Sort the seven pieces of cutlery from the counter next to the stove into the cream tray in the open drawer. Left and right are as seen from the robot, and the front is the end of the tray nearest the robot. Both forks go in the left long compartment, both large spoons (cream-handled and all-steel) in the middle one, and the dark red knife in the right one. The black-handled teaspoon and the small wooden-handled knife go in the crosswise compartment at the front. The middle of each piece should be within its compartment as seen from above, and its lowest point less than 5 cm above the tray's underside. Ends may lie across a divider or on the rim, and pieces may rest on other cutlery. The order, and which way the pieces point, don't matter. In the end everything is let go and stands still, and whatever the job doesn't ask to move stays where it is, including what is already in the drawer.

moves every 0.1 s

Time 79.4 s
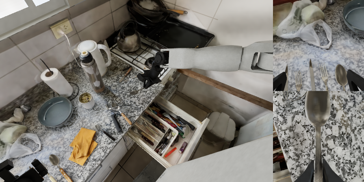C558 R512673365461589477448499585013e625587334 L389649258439560552572515568089e478644141 E457558

R525495472498508501490
R524498474498508500490
R529500470498509500490
R526499472498509499490
R525502465498511499490
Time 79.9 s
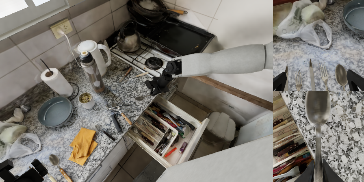C558 R522673353455588483463499593013e637576331 L389649258439560552572515568089e478644141 E457558

R520502470499511499490
R521503463499513500490
R519502468498512499490
R523506458498515499490
R516503470499512500490
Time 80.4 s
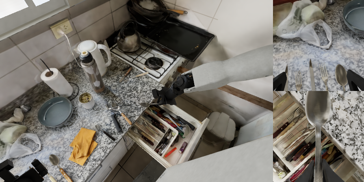C558 R530676338452588496487498599013e643565328 L389649258439560552572515568089e478644141 E457558

R518505459498515500490
R513503470498511500490
R515509461498515499490
R517515452498523500490
R510524455498524500490
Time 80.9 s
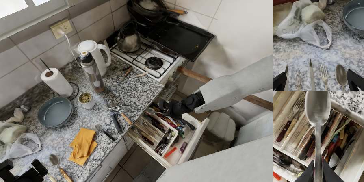C558 R539682323455588513520495598013e646564326 L389649258439560552572515568089e478644141 E457558

R502522462494513499490
R493525476496512500490e502542481
R491515491499511501490e502532484
R496527490500515499490e501541478
R499532480496513498490e499541478
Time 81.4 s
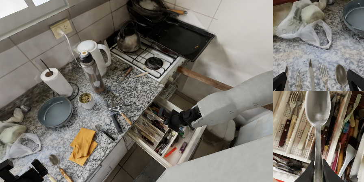C558 R538694316460589521540496592013e646580319 L389649258439560552572515568089e478644141 E457558

R492535474494513499490e496548474
R490525486497511499490
R480523499499512499490
R470525504498513499490
R461522514499511500490
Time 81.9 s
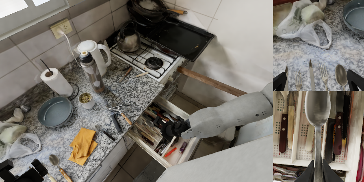C558 R534709311469592524557498582013e642600309 L389649258439560552572515568089e478644141 E457558

R453517518498509502490
R462515516499506502490
R474516514500504502490
R488516508
R494515506
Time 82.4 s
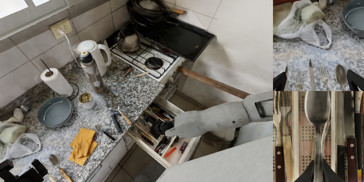C558 R522719316470592527564498577013e633616303 L389649258439560552572515568089e478644141 E457558

R496506501
R495499503e499502495
R494495503e500501496
R495495502
R498497499
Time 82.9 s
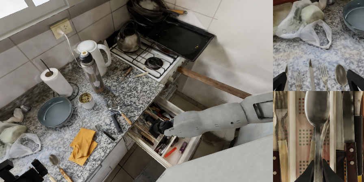C558 R521720318470591527564498577013e632617302 L389649258439560552572515568089e478644141 E457558

R499498498
R498497500
R499497501
R499497500
hold
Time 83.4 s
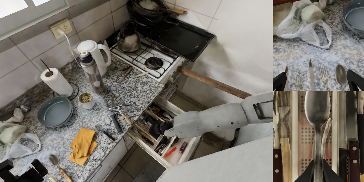C558 R521720317469591527563499577013e632617302 L389649258439560552572515568089e478644141 E457558

hold
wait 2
R500499500500500500514
R500499500500500500511
R500499501500500500509
R501499501
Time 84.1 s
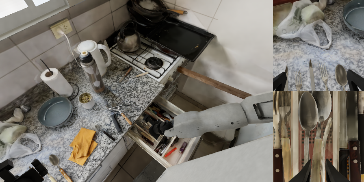C558 R521720317469591526563499577022e632617302 L389649258439560552572515568089e478644141 E457558

hold
hold
R503489497
R506480495
R511465492499497500511
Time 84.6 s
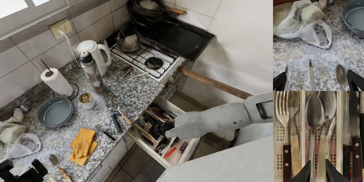C558 R521715314468591525563501578024e634614303 L389649258439560552572515568089e478644141 E457558

R517456495500495499511
R516450505501484498507
R512452512501477498500e516450531
R508466514501482498500
R508463521503481498500
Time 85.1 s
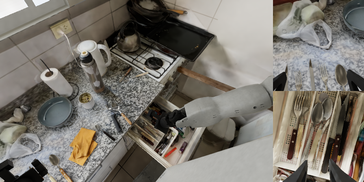C558 R527696317465592516541500591032e642595314 L389649258439560552572515568089e478644141 E457558

R506457516501475498500
R507448516499469497500
R509442529502468497500e503430533
R504443550504470497500e499438528
R500447561503471497500e497451522
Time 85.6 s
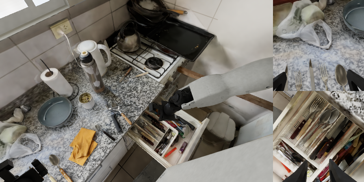C558 R529677323465594496496503600032e642575326 L389649258439560552572515568089e478644141 E457558

R491460576504479497500e492478516
R486472585504486497500e487501512
R481480588503491498500
R478483587503493498500
R476484583503494499500
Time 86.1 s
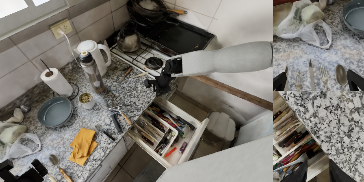C558 R525668357472596492476501597032e636575331 L389649258439560552572515568089e478644141 E457558

R475484583502494499500e465530514
R474483585502493499500e459530517
R475484587502493499500e452528519
R475484585502493499500e448525521
R480486563501495500500e459517516
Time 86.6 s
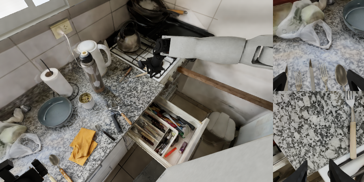C558 R518665387475596490466501594032e622586337 L389649258439560552572515568089e478644141 E457558

R480485563501495499500e455515517
R484488542502497500500
R484500530502497501500
R487513524500495501500
R494520523500497499500
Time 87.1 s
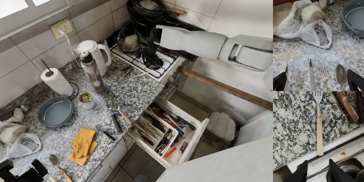C558 R514666406477597490460500592032e607592342 L389649258439560552572515568089e478644141 E457558

R492517511500497500500
R492507502
R496499502
R498496503
R500495503
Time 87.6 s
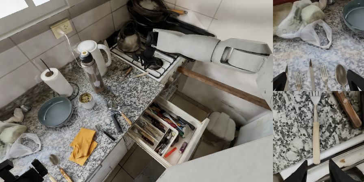C558 R510671406477597488458501591032e603595342 L389649258439560552572515568089e478644141 E457558

R500496503
R500496503
R500496502
R500497501
hold
hold
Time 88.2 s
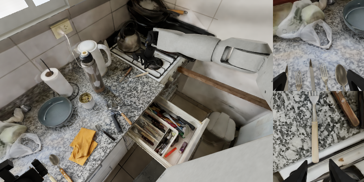C558 R510670407476597489458500591032e602595342 L389649258439560552572515568089e478644141 E457558

hold
R498508497
R496516495500499500500
R494526492
R492534487499498500500
R491535486498498500500
R493531488
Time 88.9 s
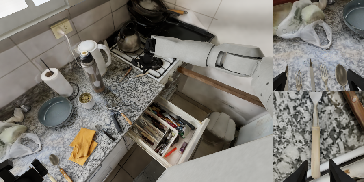C558 R508682404477597489456500590032e599600341 L389649258439560552572515568089e478644141 E457558

R495522494
R496517496
R497510498
R498506498
R500504500501500500467
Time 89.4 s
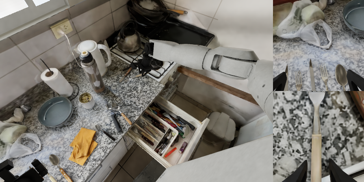C558 R507686404476596488456500590026e596602340 L389649258439560552572515568089e478644141 E457558

R500504500501500500467
R500504500501500500481
R500504499500500500487
R500504499500500500487
R501504499501500500487
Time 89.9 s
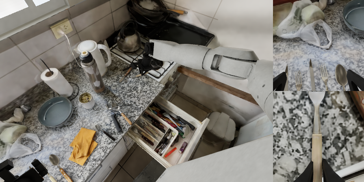C558 R507686404476596488455500589014e596602340 L389649258439560552572515568089e478644141 E457558

R500504499
R501504499
R501504499
R501504499
R501504499
R501504499
R501504499
R501504499
R501497498
R501489498
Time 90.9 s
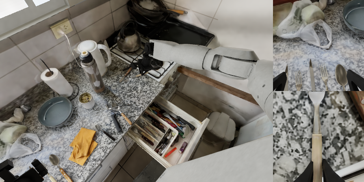C558 R506686404476596489455499589014e597602340 L389649258439560552572515568089e478644141 E457558

R502483498500501500490
R501477498
R509471495498505502490
R513466491498507504490
R525477478498504504490
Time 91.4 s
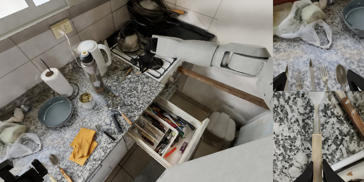C558 R507674400470595489460498592014e605598340 L389649258439560552572515568089e478644141 E457558

R526494478
R531503471497500501490
R523502476497500502490
R525501467496498503490
R523499474498499502490
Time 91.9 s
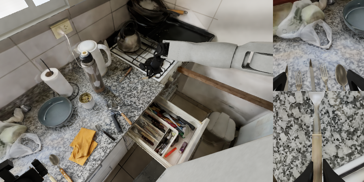C558 R518675387466593485460500592014e621591335 L389649258439560552572515568089e478644141 E457558

R529496472498500503490
R527498474
R528501467498500501490
R522500469498501502490
R523500463497501502490
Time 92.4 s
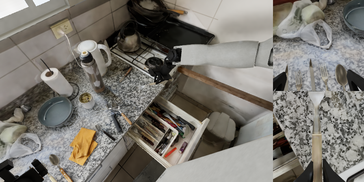C558 R529674374461591485462499593014e634579332 L389649258439560552572515568089e478644141 E457558

R521501468498502501490
R519502461499505501490
R512502467499506501490
R513503453497508500490
R510503467498507499490
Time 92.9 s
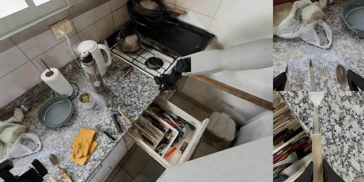C558 R534675359456589490473498596014e641567329 L389649258439560552572515568089e478644141 E457558

R509505449498509499490
R507508440499515500490
R507508424498517500490
R510510419496517499490
R507509424497518500490
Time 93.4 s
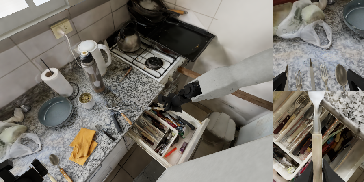C558 R538680331455589504502497600014e645562327 L389649258439560552572515568089e478644141 E457558

R504508424497517501490
R500516431495518500490
R498513455494512500490
R495517463494513500490e505537480
R497510478497510499490e505526483
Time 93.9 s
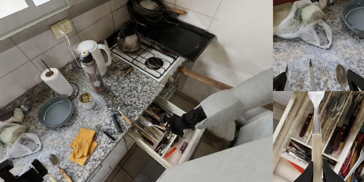C558 R538686309457590510526501597014e647574322 L389649258439560552572515568089e478644141 E457558

R497522479495514497490e503539477
R500526471492512497490
R497533470490514496490
R495522485494511497490
R488523490493511498490
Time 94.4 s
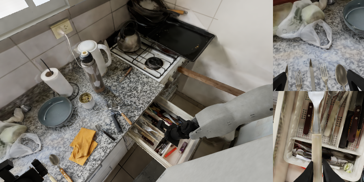C558 R538699299465593509546509588014e646590312 L389649258439560552572515568089e478644141 E457558

R489516495495508499490
R486522495494511498490
R487515493494508499490
R474514500493507501490
R463512506493506502490
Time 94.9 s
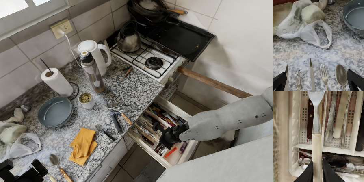C558 R532709297469595503558516580014e642603306 L389649258439560552572515568089e478644141 E457558

R455512516494507502490
R451510515493507503490
R462513507494504503490
R474518505497502503490
R487518502e488516488
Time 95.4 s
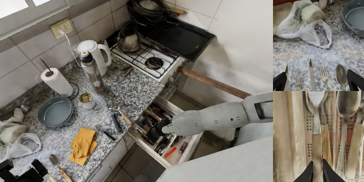C558 R515717303466594500564523574014e632617302 L389649258439560552572515568089e478644141 E457558

R494516499e492512489
R497508495
R498501497
R499498498
R499498498
R499498498
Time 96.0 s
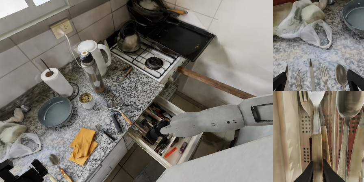C558 R515720303466594500564523574014e630620300 L389649258439560552572515568089e478644141 E457558

R499498499
R499498499
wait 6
R501499500500500500514
R500498500500500500511
R500498500500500500509
hold
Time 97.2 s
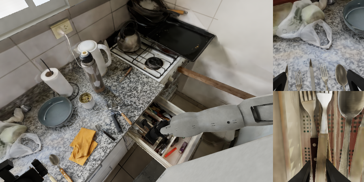C558 R515720303466594499563523574023e630620300 L389649258439560552572515568089e478644141 E457558

hold
hold
R504490501
R507480501
R511465500500498500508
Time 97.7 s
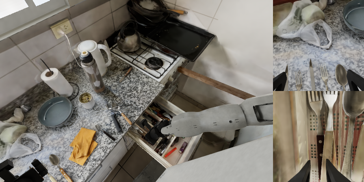C558 R515715301465594498563525573024e632617301 L389649258439560552572515568089e478644141 E457558

R518456505502495499508
R516451509506485500505
R513451511509477501500
R509452514510473501500
R506451517510473501500
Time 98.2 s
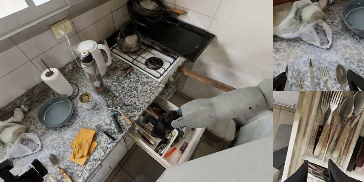C558 R521694304465594496536517592030e639599313 L389649258439560552572515568089e478644141 E457558

R505450518511472501500
R506450518511472501500
R502454526510472501500
R497457536510473501500
R486467556509476500500
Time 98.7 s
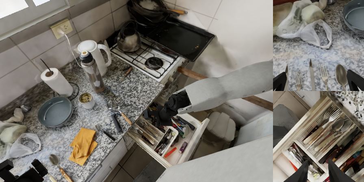C558 R523674313466594492487504599030e640581326 L389649258439560552572515568089e478644141 E457558

R477475567506479499500
R470483578505481498500
R466485581504480498500e466514522
R462484589504479497500e458517524
R458482599504477497500e450519528
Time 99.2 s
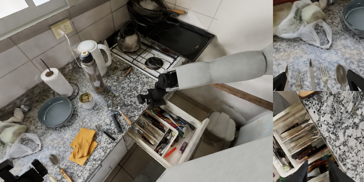C558 R515670335470595488465501594030e632582332 L389649258439560552572515568089e478644141 E457558

R455481609504474496500e440522530
R452480616505473496500e431523532
R461481598504477496500e440518528
R459480603505476495500e432518529
R458479607505474495500e423517530
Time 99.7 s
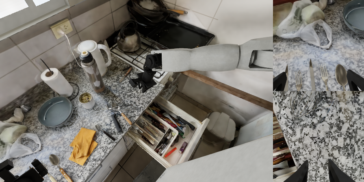C558 R504668361475596484444499583030e617588339 L389649258439560552572515568089e478644141 E457558

R455478611505473495500e414515530
R454478612505473495500e405512529
R454478610504473495500e399508527
R454479606504474495500e393502525
R459490590504477496500e399500518
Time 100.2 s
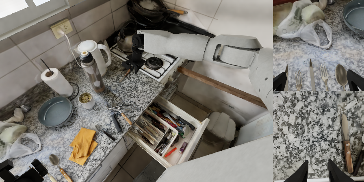C558 R492665394484597482423499564030e592593346 L389649258439560552572515568089e478644141 E457558

R464502575503480497500e406499512
R473510551502485497500e426500506
R481515531501490498500e446502501
R487509513500495500500e470501499
R493503501
